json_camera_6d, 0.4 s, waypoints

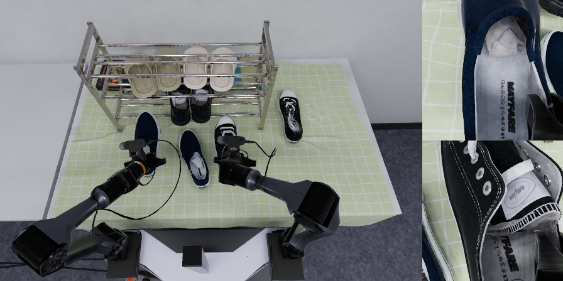R 96 63 965, 20 -10 97, 98 7 -19, 7. L -218 59 961, 14 -25 96, 98 -11 -17, 10. Camera 1015, -1 -47 -88
{"right": {"position": [0.096, 0.063, 0.965], "rotation": [0.051, -0.993, -0.108, 0.978, 0.071, -0.194], "gripper": 0.007}, "left": {"position": [-0.218, 0.059, 0.961], "rotation": [-0.152, -0.962, -0.226, 0.979, -0.114, -0.171], "gripper": 0.010}}

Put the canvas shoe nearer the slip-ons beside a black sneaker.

{"right": {"position": [0.095, 0.049, 0.951], "rotation": [0.080, -0.987, -0.140, 0.980, 0.104, -0.173], "gripper": 0.000}, "left": {"position": [-0.218, 0.059, 0.961], "rotation": [-0.152, -0.962, -0.226, 0.979, -0.114, -0.171], "gripper": 0.000}}
